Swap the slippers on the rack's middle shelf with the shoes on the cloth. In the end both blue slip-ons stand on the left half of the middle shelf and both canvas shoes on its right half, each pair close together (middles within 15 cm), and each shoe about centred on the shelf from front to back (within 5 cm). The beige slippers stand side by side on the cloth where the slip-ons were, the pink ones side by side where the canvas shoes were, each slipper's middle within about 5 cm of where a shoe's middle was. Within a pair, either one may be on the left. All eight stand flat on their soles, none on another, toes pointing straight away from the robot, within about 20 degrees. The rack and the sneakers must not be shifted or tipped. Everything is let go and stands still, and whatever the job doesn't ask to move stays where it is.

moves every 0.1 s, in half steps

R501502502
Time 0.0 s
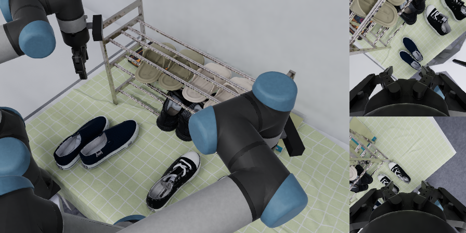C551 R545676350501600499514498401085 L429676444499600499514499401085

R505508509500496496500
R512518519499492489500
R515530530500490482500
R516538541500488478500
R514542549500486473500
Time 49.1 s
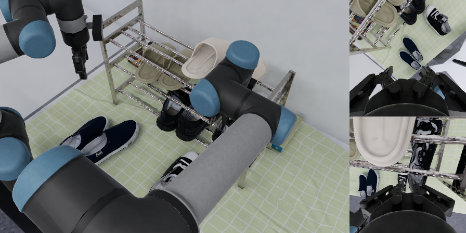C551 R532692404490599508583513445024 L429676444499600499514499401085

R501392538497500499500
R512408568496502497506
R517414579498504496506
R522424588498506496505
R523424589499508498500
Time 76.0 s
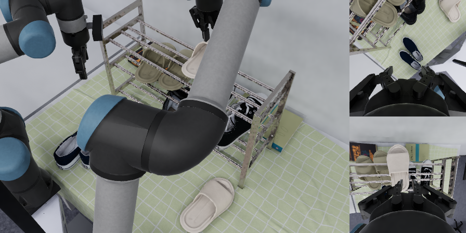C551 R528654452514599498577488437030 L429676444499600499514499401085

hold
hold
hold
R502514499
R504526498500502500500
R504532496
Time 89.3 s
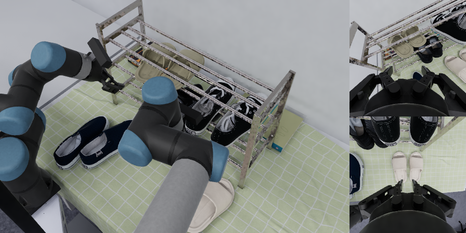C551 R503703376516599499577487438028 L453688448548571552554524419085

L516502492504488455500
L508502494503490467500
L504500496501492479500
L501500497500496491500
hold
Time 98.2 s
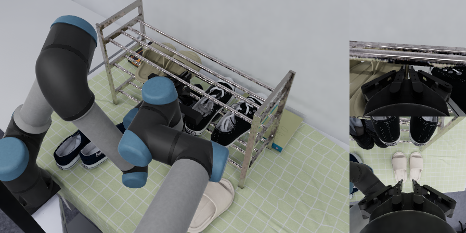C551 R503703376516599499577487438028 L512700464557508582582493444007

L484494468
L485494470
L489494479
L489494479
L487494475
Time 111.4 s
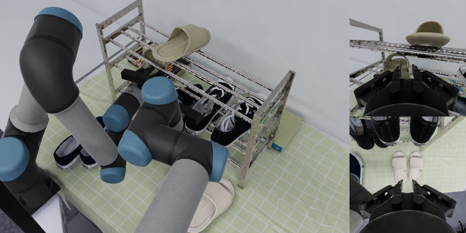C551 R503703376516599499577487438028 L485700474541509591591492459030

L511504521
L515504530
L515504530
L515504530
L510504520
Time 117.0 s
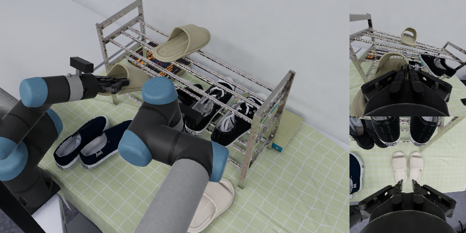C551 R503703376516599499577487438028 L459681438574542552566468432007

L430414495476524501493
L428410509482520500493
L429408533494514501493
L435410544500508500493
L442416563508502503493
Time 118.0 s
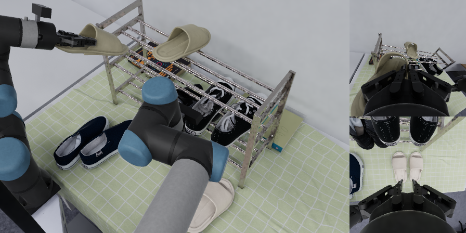C551 R503703376516599499577487438028 L438653450579546541558466426007

hold
L504496503
L513492513504498498493
L531488529507496496493
L548484547512492496493
L564484560513490495493
L575486570515488495493
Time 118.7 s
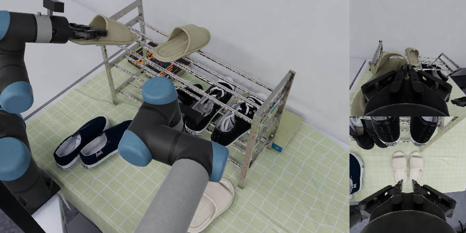C551 R503703376516599499577487438028 L448650459577541548561470427007

L585490576517486494493
L592496579519486493493
L593506578519484493493
L592518579519484493493
L589528574517482494493
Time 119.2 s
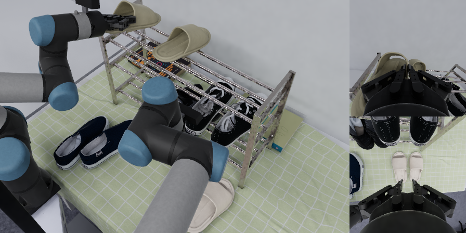C551 R503703376516599499577487438028 L468651478573528563569477431007

L582538569516482492493
L573546560516482492493
L563552553513484491493
L551554544513484494493
L542552535510486493493
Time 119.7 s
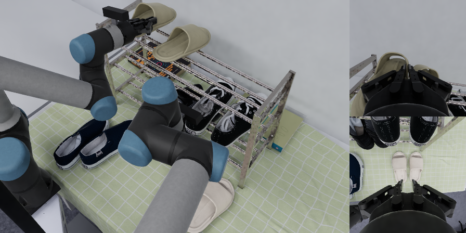C551 R503703376516599499577487438028 L483662490564516575576479439007

L530548525509488495493
L522538518504492496493
L512524510
L506510504
hold
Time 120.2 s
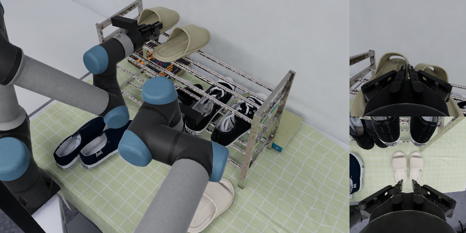C551 R503703376516599499577487438028 L486668494561512578579479442007

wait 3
L502508499
L500514500
L500518500
L500520500
L500514500500500500523
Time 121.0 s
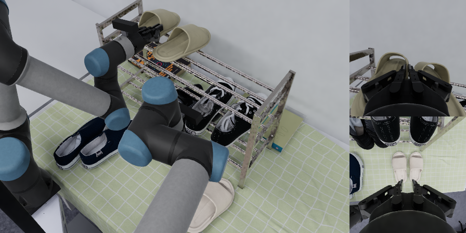C551 R503703376516599499577487438028 L487671494561512578579479442007

L498508501501500502523
L497502499501500502523
L497504499501500502512
hold
hold
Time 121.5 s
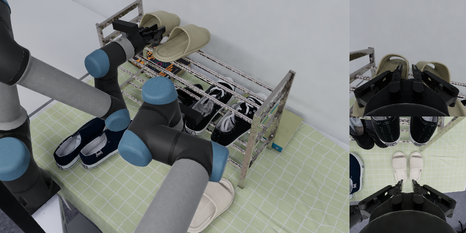C551 R503703376516599499577487438028 L487672494561512578579480442030

hold
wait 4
L477472471
L454444440
L449438434488502504500
L462454452477504507500
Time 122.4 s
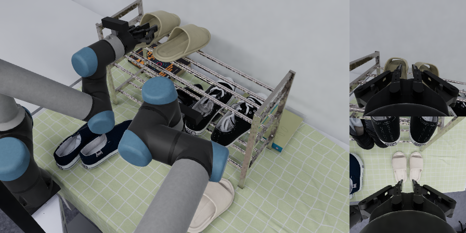C551 R503703376516599499577487438028 L480664485561516577579479442030

L475464463470506511500
L479462463472508512500
L490462467474514515500
L496460470477516516500
L500472482487512509500
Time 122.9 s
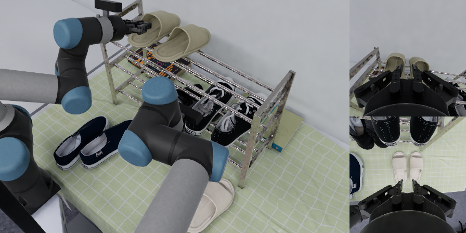C551 R503703376516599499577487438028 L476656478564539566576477440030

L500486491495504503500
L502496499
hold
L502496499
L502496499
hold
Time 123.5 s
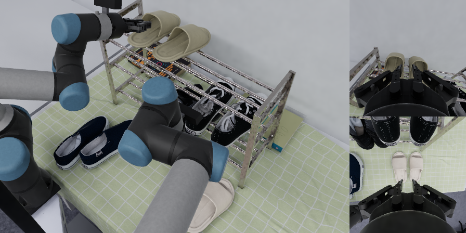C551 R503703376516599499577487438028 L476656477564540565576476440030

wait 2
L502506495498502501500
L500528478493506508500
L499560453486512516500
L492594426479518524500
L483622403471522532500
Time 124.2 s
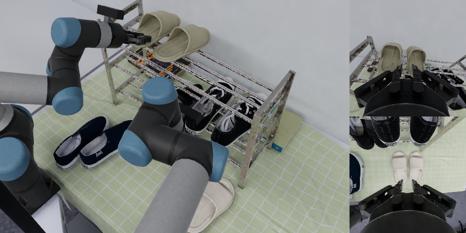C551 R503703376516599499577487438028 L475667468564553555573478436030

L467646385466526539500
L447660372462526544500
L423670364459524548500
L401670362458520550500
L385664365459518552500
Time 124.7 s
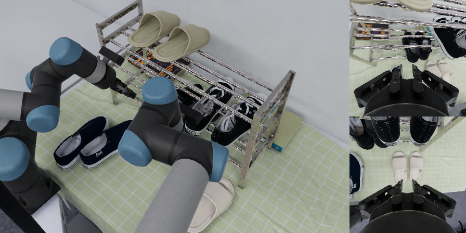C551 R503703376516599499577487438028 L460704438546586522568483428030

L373650373463514550500
L370632389466512548500
L374610405471508544500
L390588423475506539500
L414564445481502530500
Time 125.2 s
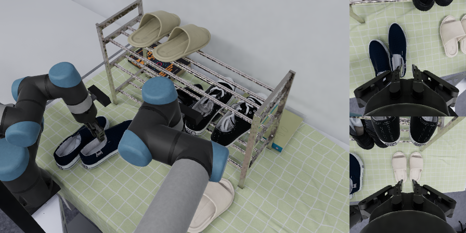C551 R503703376516599499577487438028 L433730415513599497567489427030

L445538467489502519500
L473518487496500509500
L491506496
L497504499
L497504499
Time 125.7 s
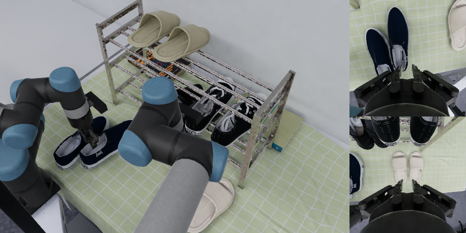C551 R503703376516599499577487438028 L428733412507600494568490427030

L498504501
L498504501
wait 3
L500512500
L502524499
L502534499
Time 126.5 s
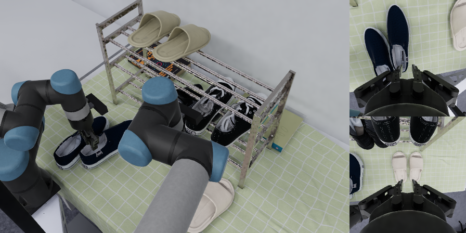C551 R503703376516599499577487438028 L428736412507600494568490427030

L502534499
L502532499
L502532499
L502532499
L502526499
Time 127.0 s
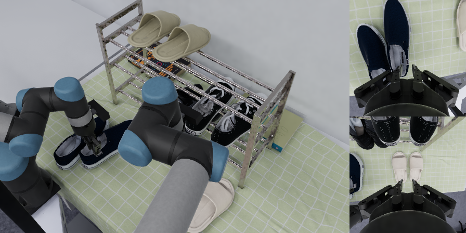C551 R503703376516599499577487438028 L428743412507600494568490427030

L501524497
L503526496
L503532496
L504534498
L502532499
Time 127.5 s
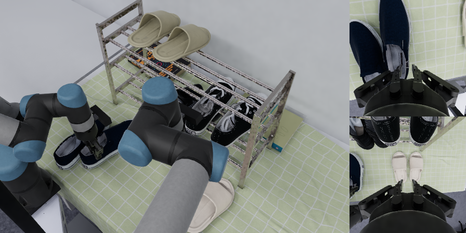C551 R503703376516599499577487438028 L429750412507600494568490427030

L502526499
L501520497
L501516497
L501516497
L500510500500500500470
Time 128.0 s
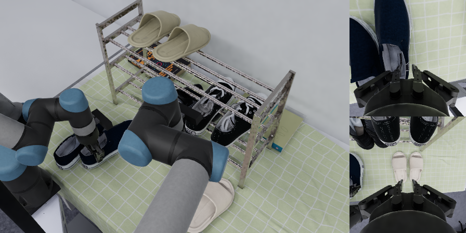C551 R503703376516599499577487438028 L429754411507600493568490427029

L500506500500500500470
L500500500500500500471
L500500500500500500486
L500500500500500500490
L502500499500500500490
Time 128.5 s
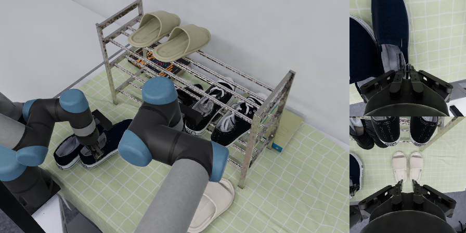C551 R503703376516599499577487438028 L429755411507600493568490427010

L500500500500500500490
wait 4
L500474500
L500450500
L512414501496498493490
L518398500492496488490
L527386500491496487490
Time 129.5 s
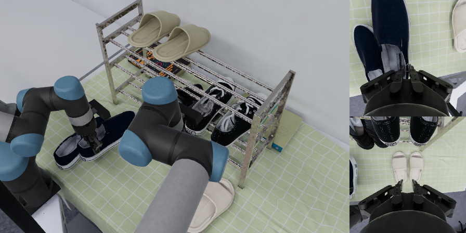C551 R503703376516599499577487438028 L430739411511599490569486429010

L530388501493498490490
L535390503495500494490
L535390503496500496490
L537390502
L537390502
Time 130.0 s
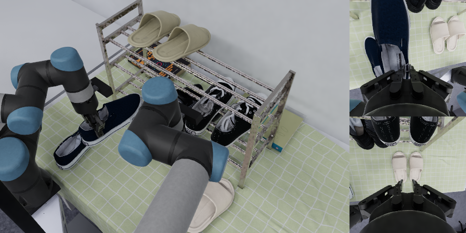C551 R503703376516599499577487438028 L438714412515598487568480430010

L538392501
L538392501
L527432500
L512470501
hold
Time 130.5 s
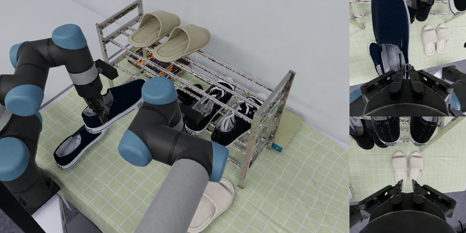C551 R503703376516599499577487438028 L444699412515598487568480430010

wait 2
L512496510501500497490
L539494534504500498490
L574494570
L597502603506500499490
L599514625
